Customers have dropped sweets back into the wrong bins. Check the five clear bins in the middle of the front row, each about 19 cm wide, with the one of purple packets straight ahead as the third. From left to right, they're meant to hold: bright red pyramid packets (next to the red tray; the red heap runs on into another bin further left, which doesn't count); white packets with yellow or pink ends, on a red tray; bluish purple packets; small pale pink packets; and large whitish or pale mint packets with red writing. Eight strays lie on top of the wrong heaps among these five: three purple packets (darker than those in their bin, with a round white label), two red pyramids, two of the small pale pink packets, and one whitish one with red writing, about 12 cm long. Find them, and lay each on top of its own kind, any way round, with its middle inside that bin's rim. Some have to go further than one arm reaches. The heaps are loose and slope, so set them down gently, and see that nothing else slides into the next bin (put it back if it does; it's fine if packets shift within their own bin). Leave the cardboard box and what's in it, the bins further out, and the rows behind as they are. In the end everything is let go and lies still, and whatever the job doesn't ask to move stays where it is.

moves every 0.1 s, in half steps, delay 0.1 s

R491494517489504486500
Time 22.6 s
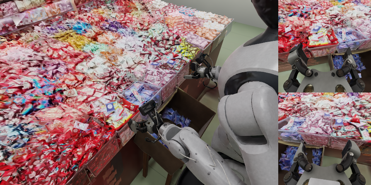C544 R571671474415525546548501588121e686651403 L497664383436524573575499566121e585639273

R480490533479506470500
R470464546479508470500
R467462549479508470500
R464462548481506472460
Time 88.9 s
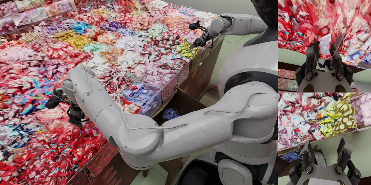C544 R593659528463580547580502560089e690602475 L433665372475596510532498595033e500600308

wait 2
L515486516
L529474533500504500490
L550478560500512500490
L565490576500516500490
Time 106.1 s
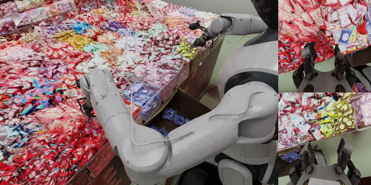C544 R593659528463580547580502560089e690602475 L451663390481592534590503543057e502600301

L555524563490528487500
L546524552490522490500
L534524537493510495500
L525524529
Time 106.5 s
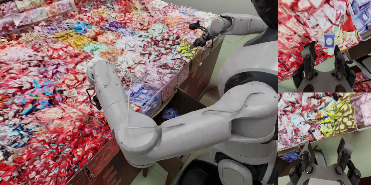C544 R593659528463580547580502560089e690602475 L460667400492595531596499529057e500603311

L513516513
L507510502
L502504499
L502504499
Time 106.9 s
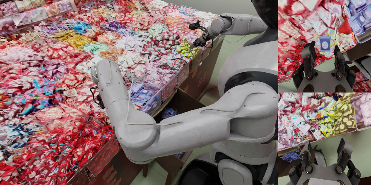C544 R593659528463580547580502560089e690602475 L463669403493595530596498529057e499604313

L502504499
L502504499
L500504497
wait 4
L501506502500500503500
L501512502499500506500
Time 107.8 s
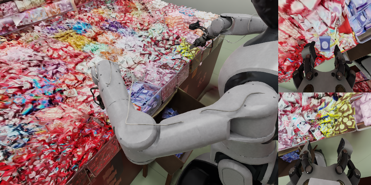C544 R593659528463580547580502560089e690602475 L462670403492595530596499529057e500604313

L503516500499500506500
L503512500
L502512499
L500514500
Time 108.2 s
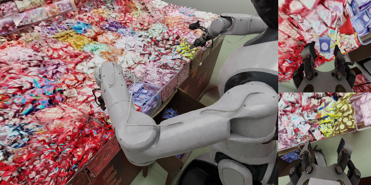C544 R593659528463580547580502560089e690602475 L463672403489595530596502529057e500605313

L500516500
L500516500e498494504
L500516500e498494504
L497512500
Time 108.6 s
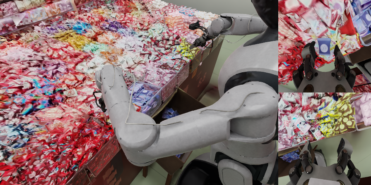C544 R593659528463580547580502560089e690602475 L463676403490595530596502528057e500605313

L497504500
hold
hold
hold
L500500500498500501460
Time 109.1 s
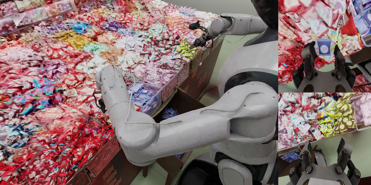C544 R593659528463580547580502560089e690602475 L463677403489595530596502529057e500605313

L500500500498500501460
L503500500499500498460
L503500500499500498461
L500490500500500500461
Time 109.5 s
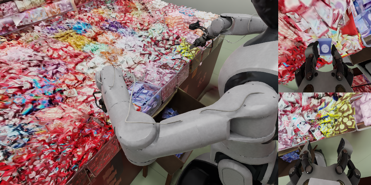C544 R593659528463580547580502560089e690602475 L463677403489595529596502529039e500605313

L500480500500500500461
L501460502
L498446504
L497460505
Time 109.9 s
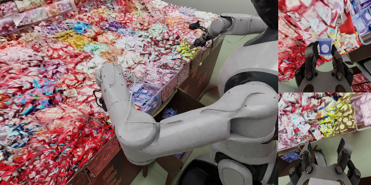C544 R593659528463580547580502560089e690602475 L464671403490595528596502529039e499604313

L495482504
L497494500
L497496500
L496496501
L497496502
L498496501
L500496503
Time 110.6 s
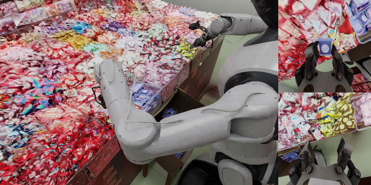C544 R593659528463580547580502560089e690602475 L463669403489595529596502529039e499603313

hold
hold
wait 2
L510484515500498500490
L518470532500496500490
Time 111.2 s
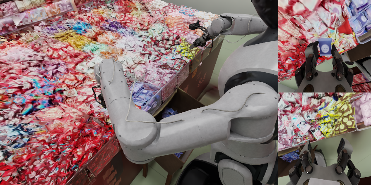C544 R593659528463580547580502560089e690602475 L463668404489595528595502530039e499603315

L535482567502490499490
L547504585502484499490
L557524598502482499490
L557534598500480497490
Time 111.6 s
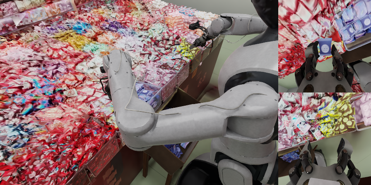C544 R593659528463580547580502560089e690602475 L470666417487595529592501540039e499603325

L559542601500480497490
L559544601500480497490
L555546592500482497490
L551548584499482498490
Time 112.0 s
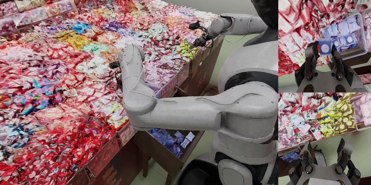C544 R593659528463580547580502560089e690602475 L482674440484595527583499555039e503608345

L540550567499488498490
L536550556
L520550532
L514546517
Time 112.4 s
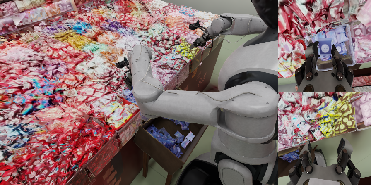C544 R593659528463580547580502560089e690602475 L489682451483595526580498560039e509612358

L504530505
L503514500
L500504500
hold
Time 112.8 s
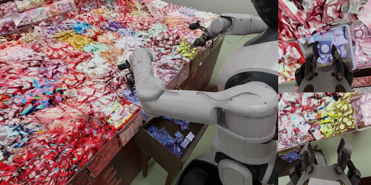C544 R593659528463580547580502560089e690602475 L490687452483595526580498559039e512614360

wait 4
L500508500
L500512500500498500490
L500516497
L500516497
L500516497
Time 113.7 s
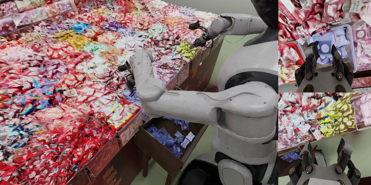C544 R593659528463580547580502560089e690602475 L490690452483595526580498560039e512615361

L502516499
L502518499
L500500500
L500500500
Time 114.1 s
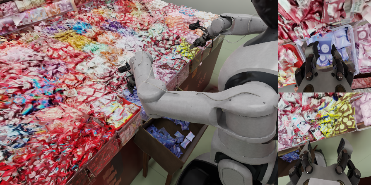C544 R593659528463580547580502560089e690602475 L490691453483595526580498560039e513616361

hold
hold
L499498498501500502514
L499496498501500502514
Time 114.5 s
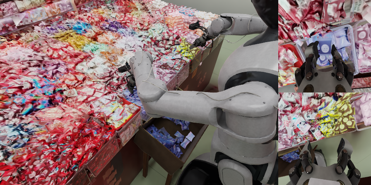C544 R593659528463580547580502560089e690602475 L490691453483595526580498560039e513616361

L499498498500500500512
hold
hold
hold
